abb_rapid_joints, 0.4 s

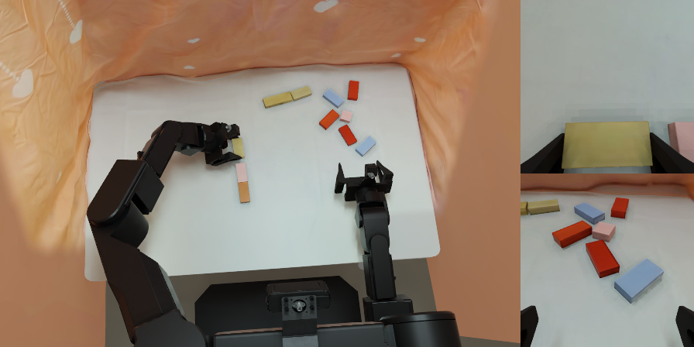R joints 5 6 0 -106 -5 -1 32, 437 -228 55, 93 0 -37, 0 -100 1, 99. L joints 59 -25 -75 45 35 -59 -6, 528 101 14, 6 -70 -71, -100 -8 0, 58. Camera 79 51 1198, 30 -1 -95, -7 -100 -1
T_ROB_R: MoveAbsJ [5.2,5.6,-0.2,-105.7,-4.8,-1.1,32.3], vmax, fine, tool0;
T_ROB_R: g_MoveTo 99.1;
T_ROB_L: MoveAbsJ [59.1,-24.6,-75.2,45.4,34.5,-59.0,-6.4], vmax, fine, tool0;
T_ROB_L: g_MoveTo 57.8;

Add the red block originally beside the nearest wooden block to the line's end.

T_ROB_R: MoveAbsJ [5.4,5.7,-0.2,-105.4,-4.9,-1.0,31.9], vmax, fine, tool0;
T_ROB_L: MoveAbsJ [60.3,-25.3,-74.6,46.9,38.0,-59.7,-10.2], vmax, fine, tool0;
T_ROB_L: g_MoveTo 67.1;
